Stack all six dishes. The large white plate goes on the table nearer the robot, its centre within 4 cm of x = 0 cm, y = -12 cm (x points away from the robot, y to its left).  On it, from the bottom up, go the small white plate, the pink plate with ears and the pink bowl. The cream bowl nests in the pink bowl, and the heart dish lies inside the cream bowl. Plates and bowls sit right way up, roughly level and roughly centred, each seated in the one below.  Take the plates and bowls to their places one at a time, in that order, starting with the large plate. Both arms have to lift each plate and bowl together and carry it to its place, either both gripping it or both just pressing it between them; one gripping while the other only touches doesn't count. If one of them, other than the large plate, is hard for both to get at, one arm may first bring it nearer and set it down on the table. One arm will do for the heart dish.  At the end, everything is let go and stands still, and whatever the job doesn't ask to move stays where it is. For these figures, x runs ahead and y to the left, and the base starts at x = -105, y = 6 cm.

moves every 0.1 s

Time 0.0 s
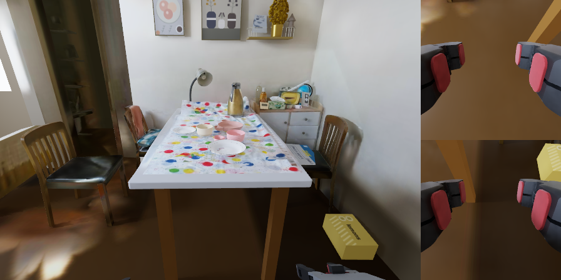C521 R609697394504568573600495499106e615638246 L396718392499569572600498504106e393640243 E500521

R500493500e500493500 L500493500e500493500 B500500499
R501490498e499486499 L502486500e500486500
R501486497e499483499 L502483500e501482500
R501485498e500483500 L501483500e500483500
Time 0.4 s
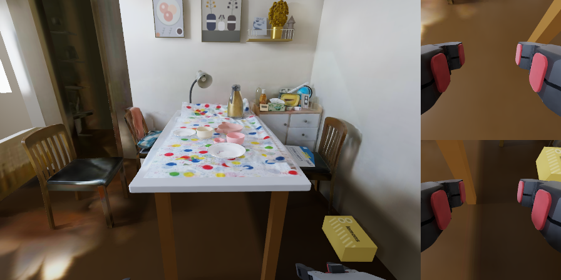C521 R608694394504568574600495499106e614636246 L395715392498569572600498504106e393638242 E500521

R501485499e500482500 L502482501e500482500
R501485499e500482500 L502482500e501482500
R501484498e500482500 L501482500e500482500
R501484498e499483499 L501482500e500482500
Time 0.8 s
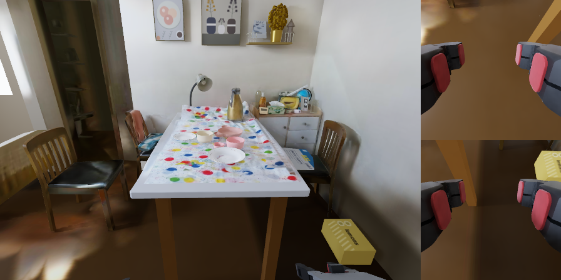C521 R607696395504568574600495498106e612638247 L394717394499569572600498503106e390640245 E500521

R501485499e499483500 L501482500e500482500
R501485499e500482500 L501483501e500482500
R501484498e500482500 L501483500e501482500
R501484498e500483499 L501482500e501483500
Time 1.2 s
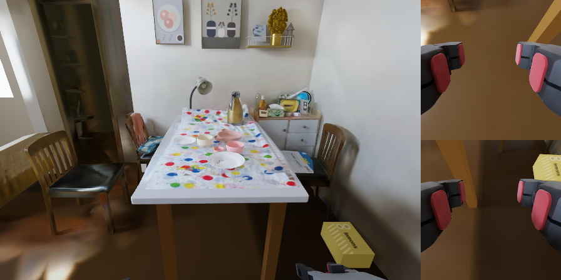C521 R609699398503568574600495500106e616640250 L395720394498569572600498505106e394642245 E500521

R500485499e500483500 L502482500e500483500
R501485499e499482500 L501482500e500482500
R501485498e499482499 L501482501e500482501
R500485498e500482499 L501483500e500482500
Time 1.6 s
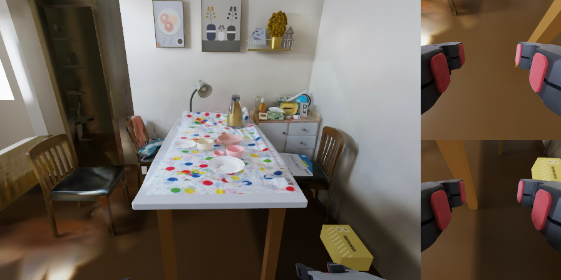C521 R606699394504568574600495499106e611641246 L393720393499569572600498504106e390643243 E500521

R501485498e500482500 L501482500e500482500
R501484499e500482500 L502482500e501482500
R501484499e500483500 L502483500e501483500
R501484498e499483500 L501482501e500483500
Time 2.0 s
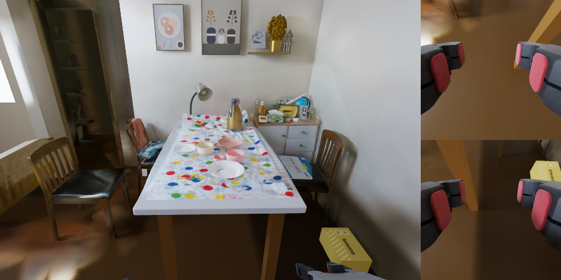C521 R607699395504568574600495499106e613640247 L394719392498569572600498504106e392642242 E500521

R501485498e499482499 L501482500e500482500
R501485499e500482500 L501482500e500482500
R501485499e500482500 L501482500e500482500
R501484499e500483499 L501483500e500482500
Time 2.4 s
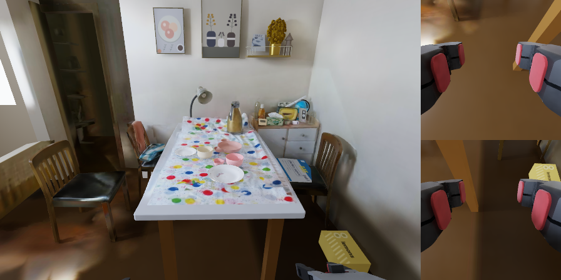C520 R602696391505568574600495498106e606637243 L388716391499569572600498503106e384639242 E500521

R501485498e500483499 L501483501e501482501
R501485498e499483499 L502483500e501482500
R501484498e499482499 L502482500e500482500
R501485499e500483500 L501483500e500483500
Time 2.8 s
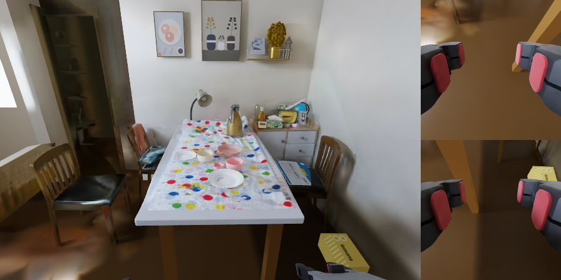C521 R607695396504568574600495499106e613637248 L394715393498569572600498504106e392639244 E500521

R501493499e500490500 L501490500e500490500
Re500497499 L501497500e500497500
R501502498e500500499 Le500500500
R501502498e499500500 Le501500500
R500502499e499500500 Le501500500
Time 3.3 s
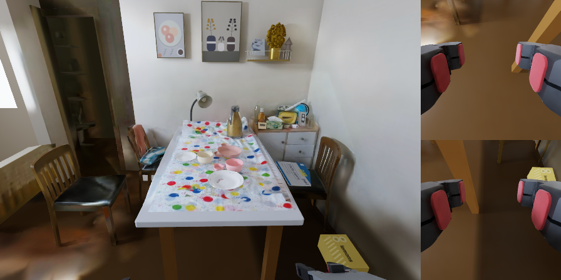C521 R608699396504568574600495499106e614641248 L395720393498569572600498504106e393643244 E500521

hold
hold
hold
hold
E500621
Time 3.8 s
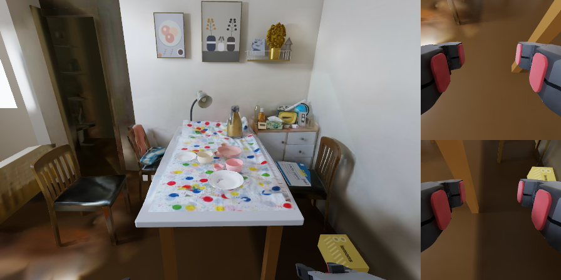C521 R608699396504568573600495499106e614641248 L395720393498569572600498504106e393643244 E500521

E500621
E500575
E500520
hold
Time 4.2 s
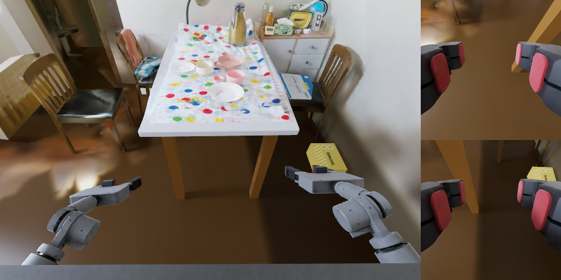C545 R605691389504568573600495499106e611633241 L392712387498569572600498504106e390635237 E500545

hold
R500495497500500502500 L507495498499501499500
R499492493499500504500 L514491496498502497500
R496486487498499507500e530493499 L527483491496503494500
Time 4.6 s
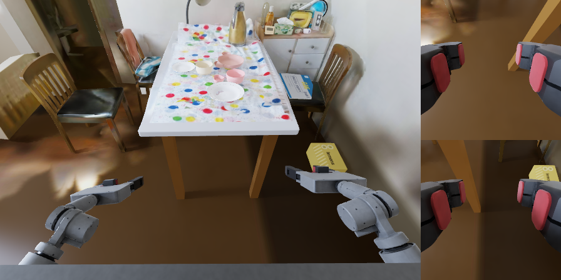C545 R605689387501569573600500499106e614632241 L397709385502571570600495502106e388634238 E500545

R496480482497499510500e542489498 L539474487494505491500
R499477477496499512500 L546471484493506489500
R495475475496499513500 L552467484493507488500
R494475475496498513500e540483495 L551468483492507489500
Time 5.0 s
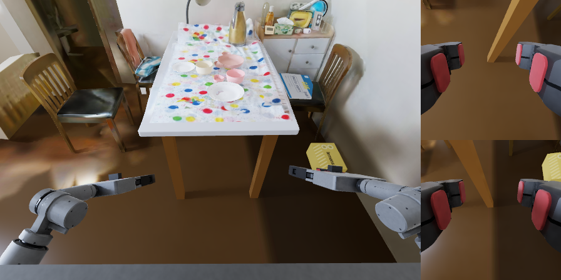C545 R603679378486571569598518501106e628628239 L417697379520576562598479495106e385633245 E500545

R495475476496498513500e546478494 L551467482492507489500
R497474475495499513500 L551468482492507489500
R497473475496499514500 L552467483492507489500
R495474475496498514500e531480488 L553466483492507488500
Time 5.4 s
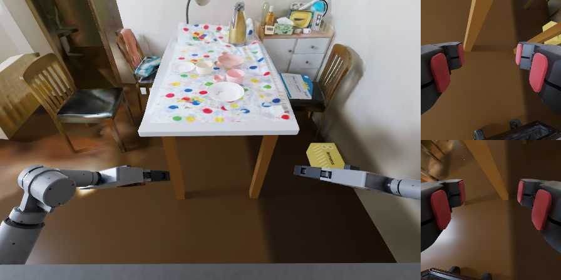C545 R601668367470571564593538501106e643621235 L439683372539578550592462488106e385630257 E500545

R492473476496498514500e531477488 L552466484492507488500
R495473475496499513500 L553466483492507488500
R495473476496499514500 L552465484493507488500
R495473476496499514500 L552465483493507488500
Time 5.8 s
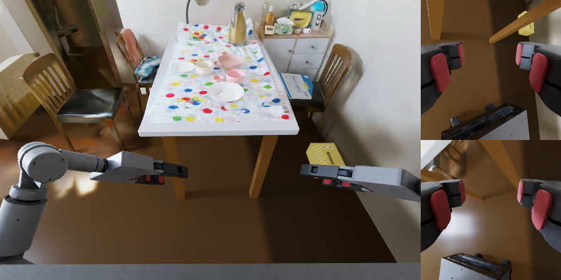C545 R598656357455567559583556500106e652613230 L461668365557574537582445484106e389626269 E500545

R492473475496498514500e515485487 L551466483492507489500
R493473475496498514500e513486487 L552466484492507489500e518487523
R493472475496499514500 L552465484493506488500e517487520
R495472476496499513500 L552465483493506488500
